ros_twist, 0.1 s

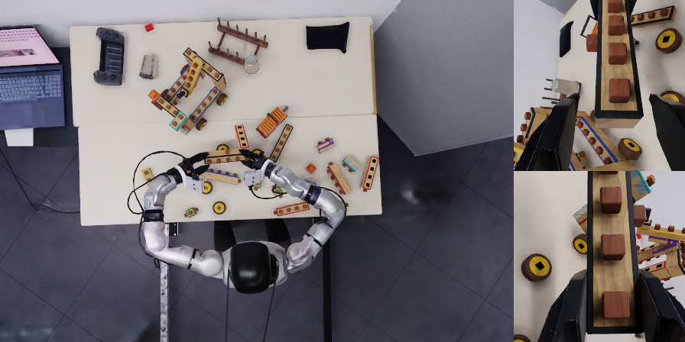R 358 16 208, 52 78 -34, 66 -11 75, 31. L 348 137 239, 41 -79 -46, -66 9 -75, 50. Camera 240 -24 1505, 5 -1 -100, -9 -100 0

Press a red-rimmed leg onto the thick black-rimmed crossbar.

right_twist: {linear: {x: 0.000, y: 0.000, z: 0.000}, angular: {x: 0.00, y: 0.00, z: 0.00}}
right_gripper: {position: 0.000}
left_twist: {linear: {x: 0.028, y: -0.037, z: -0.027}, angular: {x: 0.00, y: 0.00, z: 0.00}}
left_gripper: {position: 0.051}
